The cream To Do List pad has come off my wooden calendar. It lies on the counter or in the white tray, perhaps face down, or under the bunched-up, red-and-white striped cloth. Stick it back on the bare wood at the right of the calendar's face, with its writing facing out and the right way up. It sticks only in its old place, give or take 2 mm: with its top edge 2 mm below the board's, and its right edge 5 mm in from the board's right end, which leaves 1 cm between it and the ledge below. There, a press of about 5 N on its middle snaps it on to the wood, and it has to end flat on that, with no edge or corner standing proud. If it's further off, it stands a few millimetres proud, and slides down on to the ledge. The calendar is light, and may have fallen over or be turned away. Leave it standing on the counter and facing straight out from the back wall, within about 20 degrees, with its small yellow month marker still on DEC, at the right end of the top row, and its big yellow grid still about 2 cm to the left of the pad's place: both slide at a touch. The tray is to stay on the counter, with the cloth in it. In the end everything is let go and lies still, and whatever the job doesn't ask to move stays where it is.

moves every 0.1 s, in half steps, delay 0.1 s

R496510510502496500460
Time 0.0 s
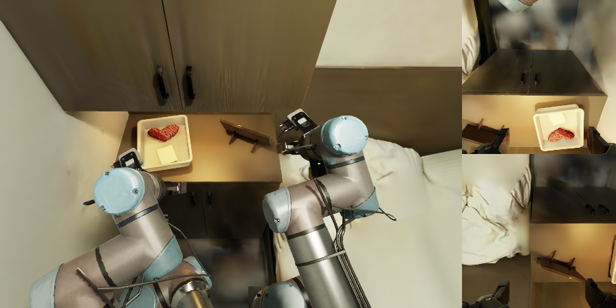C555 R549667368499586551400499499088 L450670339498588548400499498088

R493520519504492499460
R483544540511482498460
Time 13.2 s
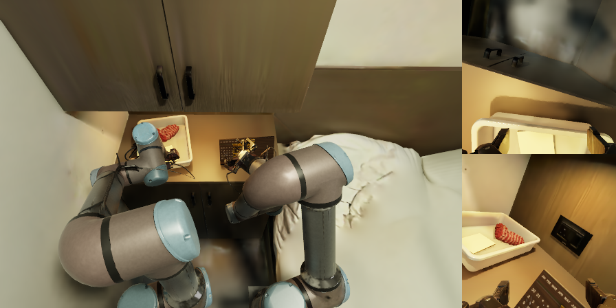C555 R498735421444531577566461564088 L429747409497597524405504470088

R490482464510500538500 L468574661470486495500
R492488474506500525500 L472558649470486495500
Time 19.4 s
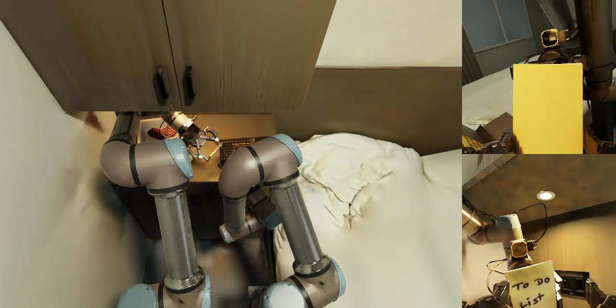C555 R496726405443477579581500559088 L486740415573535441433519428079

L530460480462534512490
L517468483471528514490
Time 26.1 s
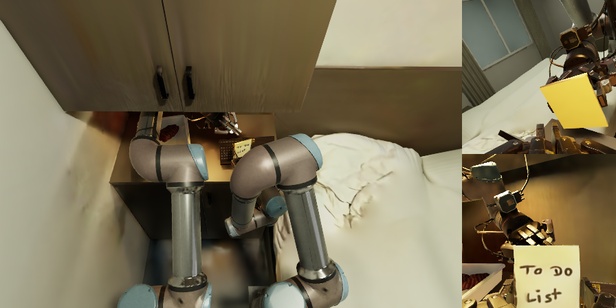C555 R515738423465512593594506534079 L513732440578533447438545436009

R642570535453542480490 L639598567556506483493
R619558529460534483490 L626612521541518486500
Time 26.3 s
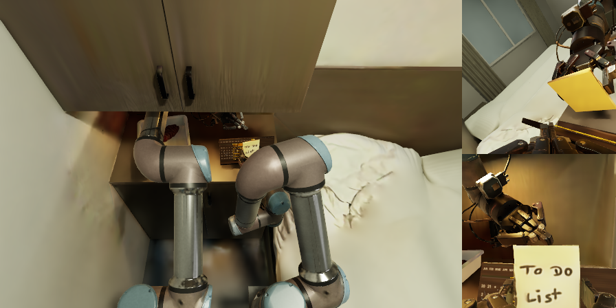C555 R524743425475524594597504525079 L521735447581537454442556442001

R599548524466528486490 L614618484530524489500
R576536518473522490490 L593604466519526493500
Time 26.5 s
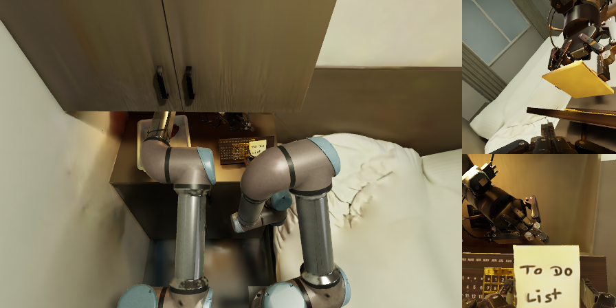C555 R532747427483533593599502517079 L529742449581539456442563449000

R558526516481516493490 L576588458513524494500
R537516510487512494490 L555568460509520495500
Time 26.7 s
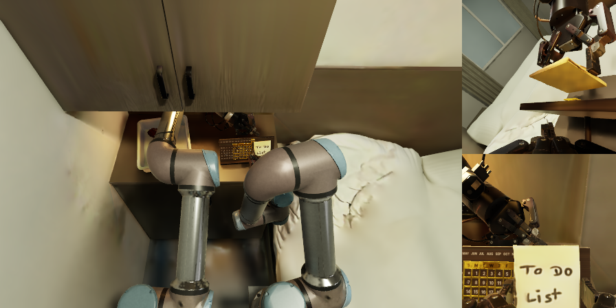C555 R537749428489539591599501512079 L535749447579539453440567455000

R523508508492506497490 L542552464505516497500
R512502504 L528532476502512498500
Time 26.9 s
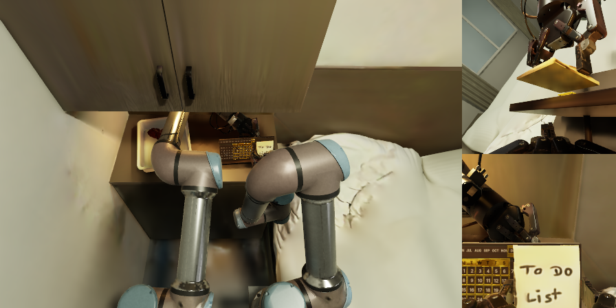C555 R539751429492542590600500509079 L538753445577539450439568459000

R506498503 L519520485502508498500
R504496503 L511510492
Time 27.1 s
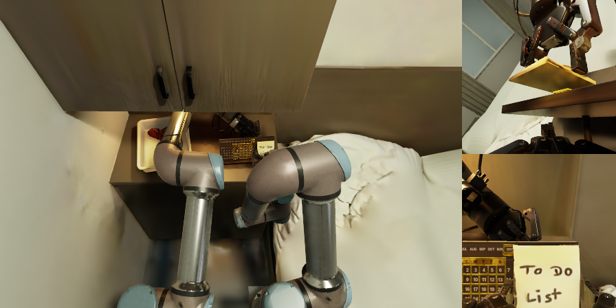C555 R540751429493543590600500508079 L540756443576539449438568461000

R502496502 L507504495
L505502497
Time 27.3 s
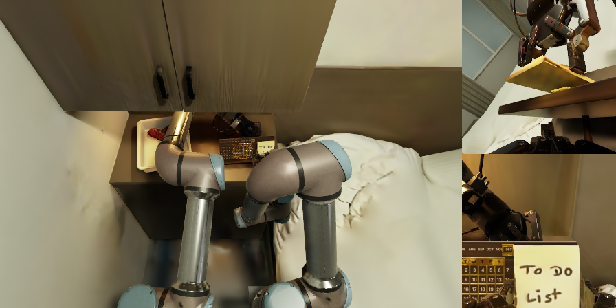C555 R541751429493544590600500508079 L541756443576539448438569462000

hold
hold
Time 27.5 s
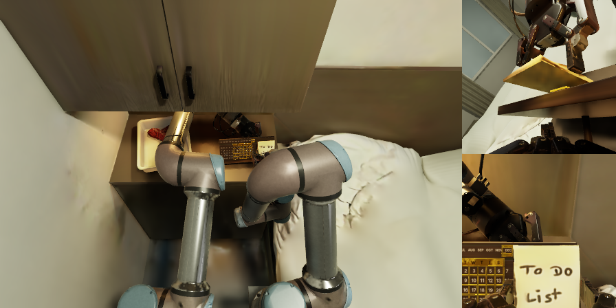C555 R541751429493544590600500508079 L541757442576539448438569462000

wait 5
R499506508 L499500492
R497512516 L499500484
R497516520 L499500480500498500500
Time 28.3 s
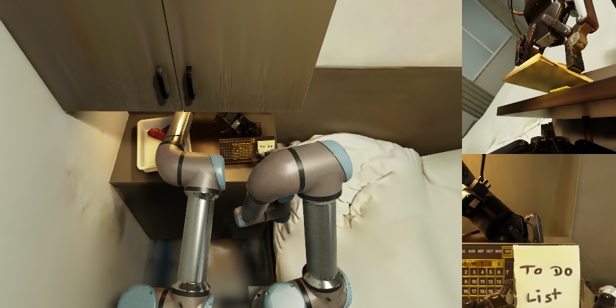C555 R541751430493543590600500508079 L541757442575539447438569462000

R498520522 L500494478
R499516516 L501496482
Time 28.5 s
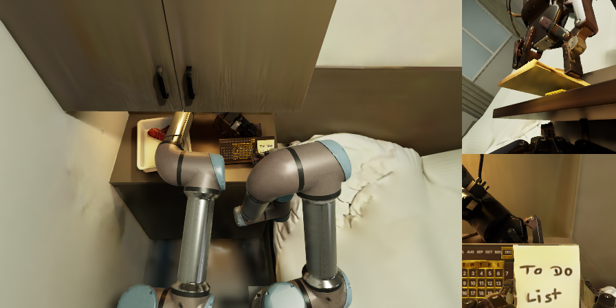C555 R540751431493543590600500508079 L541758441575539447438569462000

R500512512 L502494488
R499510506 L501494494
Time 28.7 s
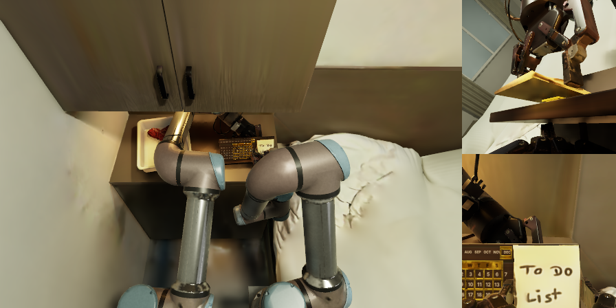C555 R540752432493543590600500508079 L541758439576539448438569462000

R500506502 L500494498
R500506500 L500494500
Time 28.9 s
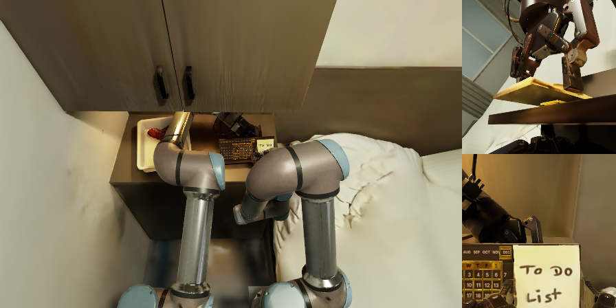C555 R540752433493543590600500508079 L541758439576539448438569462000

R500504500 L500494500
R500504500 L500494500
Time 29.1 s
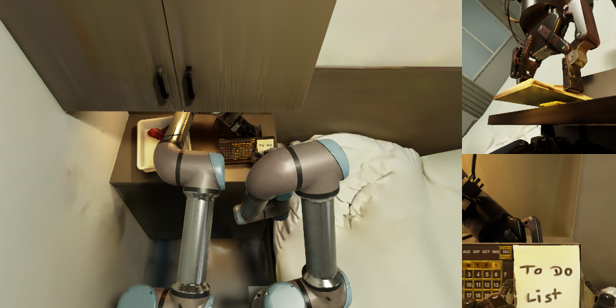C555 R540753433493543590600500508079 L541758439576539448438569462000

L500494500
L500496502
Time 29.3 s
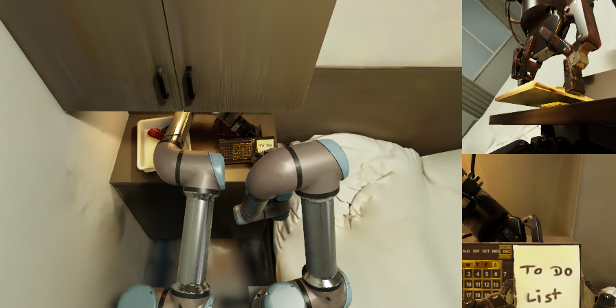C555 R540753433493543590600500508079 L541757439576539448438569462000

hold
hold
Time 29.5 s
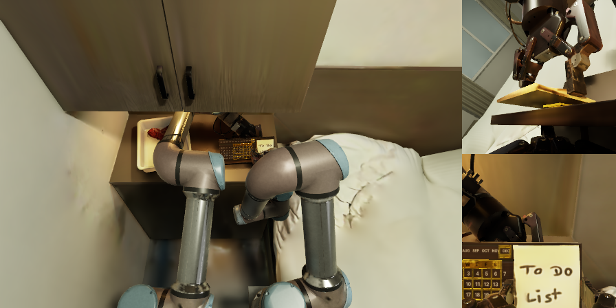C555 R540753433493543590600500508079 L541757439576539448438569462000

hold
hold
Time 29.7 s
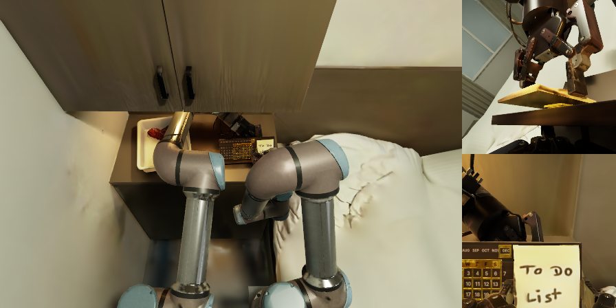C555 R540753433493543590600500508079 L541757439576539448438569462000

hold
L500504500
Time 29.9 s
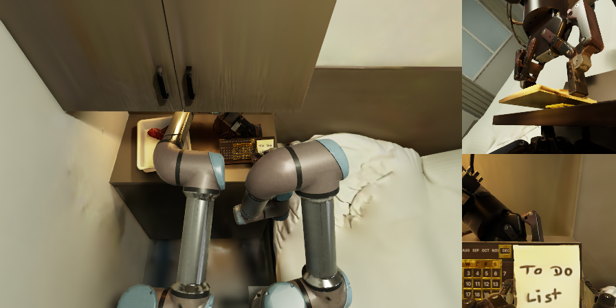C555 R540753433493543590600500508079 L541756439576539448438569462000

L500504498
L500506498
L500506498
L500504498
hold
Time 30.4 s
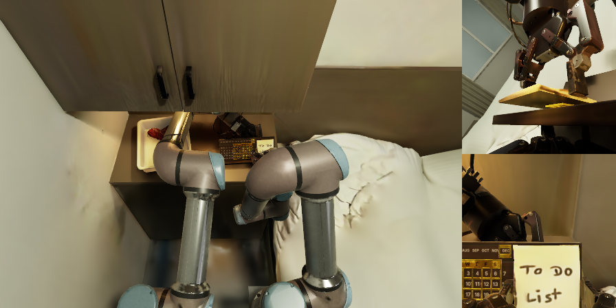C555 R540753433493543590600500508079 L541757439576539448438569462000

hold
hold
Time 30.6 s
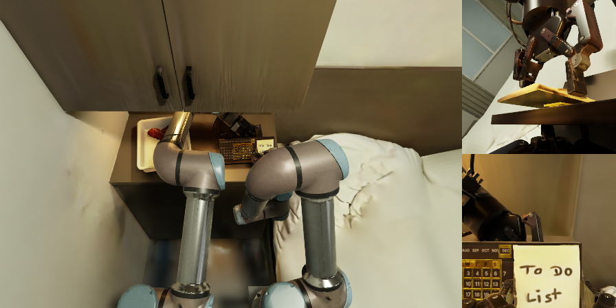C555 R540753433493543590600500508079 L541757439576539448438569462000

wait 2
R499502504
R501504508502502502490
R501504508
R500508510
R500508510
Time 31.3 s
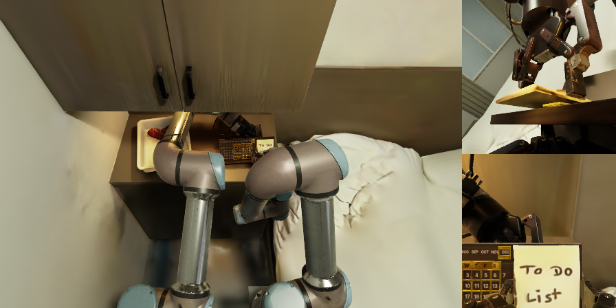C555 R540753433493543590600500508079 L541757439576539448438569462000

R500508510
R500508510
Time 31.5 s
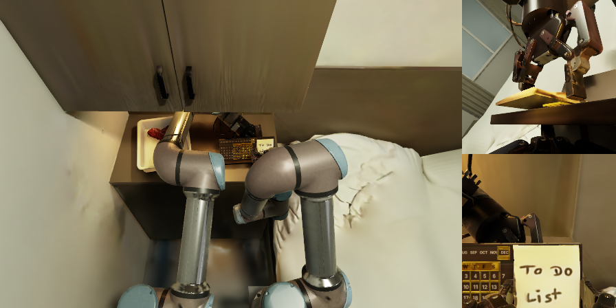C555 R540753434493543590600500507079 L541757439576539448438569462000

R501506508
R501506508
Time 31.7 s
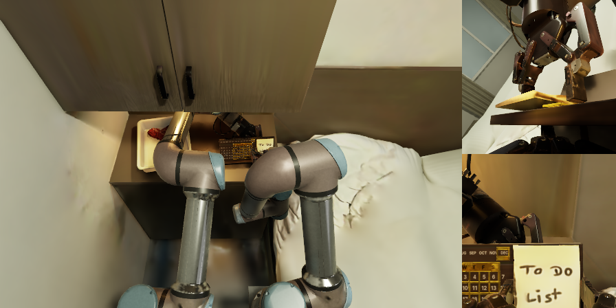C555 R540754434493542590600500507079 L541757439576539448438569462001

R499506508
R499506508
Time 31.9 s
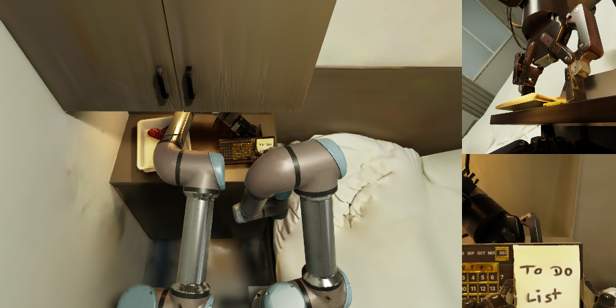C555 R540754435493542590600500507079 L541757439576539448438569462000

R499506506
R499506506
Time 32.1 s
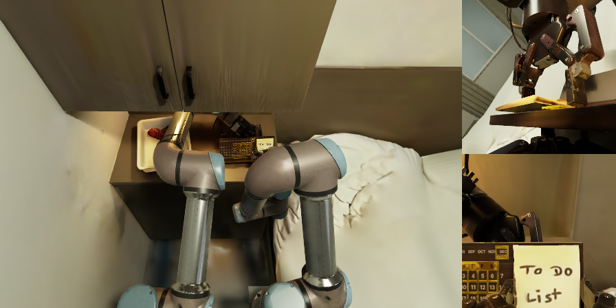C555 R540754435493542590600500507079 L542757439576539448438569462001

R499504506
R499504506
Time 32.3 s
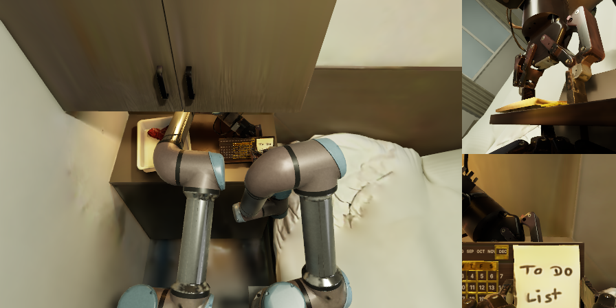C555 R540754436493542590600500507079 L542757439576539448438569462001

R499504506
R499504506
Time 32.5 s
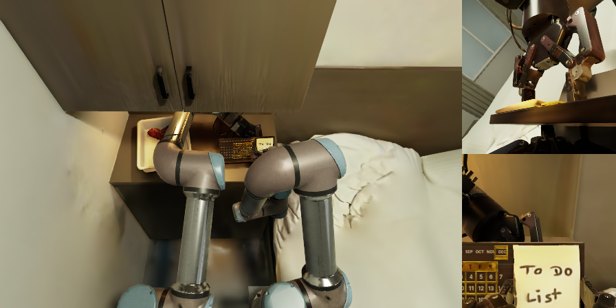C555 R540754436493543590600500507079 L542757439576539448438569462001

R499504506
R500500500
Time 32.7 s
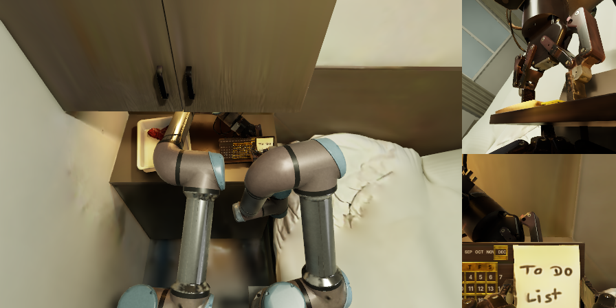C555 R540754436493542590600500507079 L541757439576539448438569462001

hold
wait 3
R500500498500500500514 L500500498500500502540
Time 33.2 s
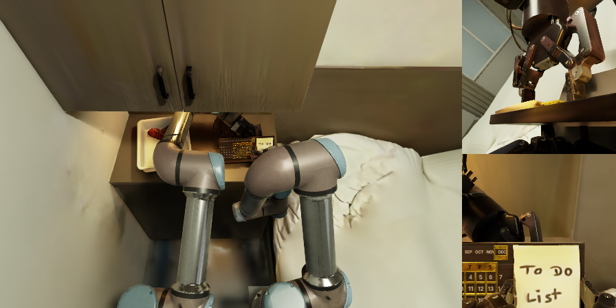C555 R540754436493542590600500507079 L541757439576539448439569462001

R500500498500500500509 L500500500500500502540
R501498492500500500509 L493494515500500502540
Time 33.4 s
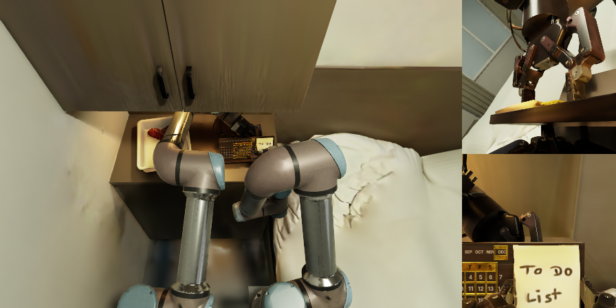C555 R540754436493542590600500507079 L541757439576539448438569462001

R500494488500500500509 L489486529500500500540
R502482464500500500507 L479474555509496495532
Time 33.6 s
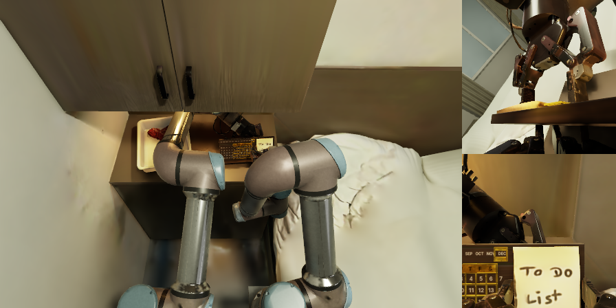C555 R540754436493542590600500507085 L541756440576540448438569462020

R503472444 L470472574515492492518
R505462420 L464462583524488490505
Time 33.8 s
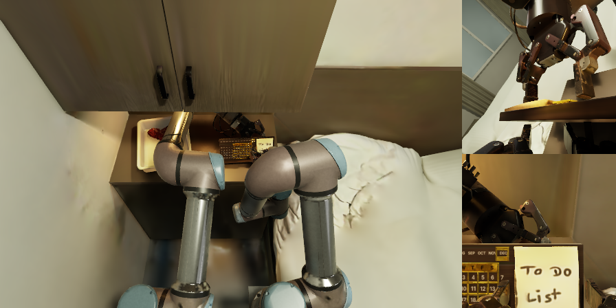C555 R540754434493542590600500507088 L541755442576540449439569463041

R506454404 L464454583529486486505
R506454404 L468460570526488488500
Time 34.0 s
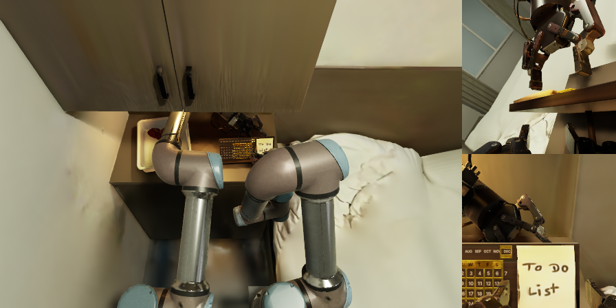C555 R540751430493542590600500507088 L539753447578541452441572464045

R507458410 L475460557522490489500
R506466428 L482470538515494492500
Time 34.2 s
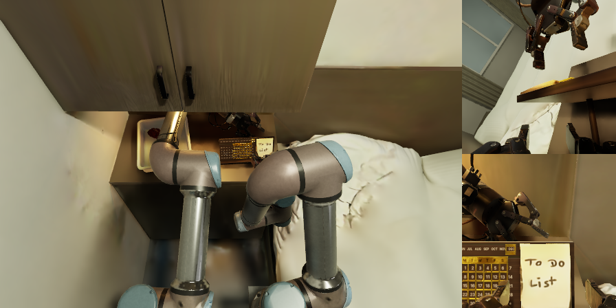C555 R541749424493542590600500507088 L537750452580541457444576467045

R503474444 L488482522509496495500
R502484464 L492490513507498497500
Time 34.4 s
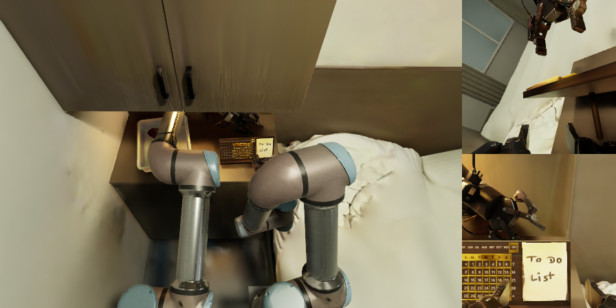C555 R541746419493542590600500507088 L536748454582541460445578469045

R502490478 L495494507
R500494488 L497496506
